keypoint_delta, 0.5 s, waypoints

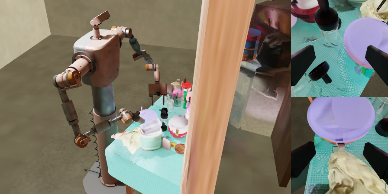R -46 1313 1603, 37 74 56, 84 0 -55, 78. L 101 1266 1757, 4 77 -64, -99 -4 -11, 78. Camera 1394, 0 56 83, 100 0 0

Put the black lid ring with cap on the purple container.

L543440358509546569494546597
